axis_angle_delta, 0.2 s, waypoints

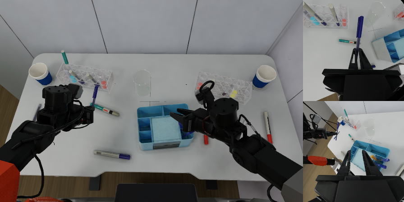R 283 -75 219, 53 73 -43, 55 -68 -48, 30. L 325 218 156, 65 -30 -70, -27 -95 16, 7. Camera 5 -5 853, 45 1 -89, 1 -100 -1

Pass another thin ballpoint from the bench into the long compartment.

right position: 3.0 4.0 3.0; rotation: 0.39 0.33 0.86 11.1; gripper: 3.1
left position: -1.9 -6.0 3.0; rotation: -0.18 -0.68 -0.71 12.7; gripper: 0.0
